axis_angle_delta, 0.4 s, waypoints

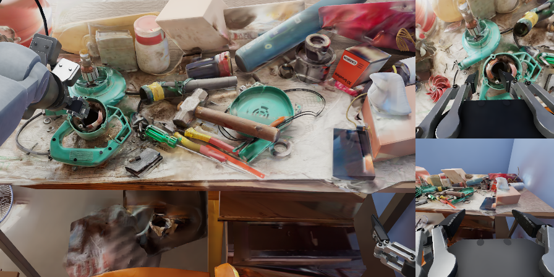R 538 -208 139, 95 14 -28, 15 -99 1, 100. L 776 433 85, 53 7 -85, -17 -97 -18, 45. Camera 185 87 724, 64 5 -77, 8 -100 0

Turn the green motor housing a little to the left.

left position: 1.2 0.3 -2.1; rotation: 0.15 0.27 0.95 0.6; gripper: 0.0
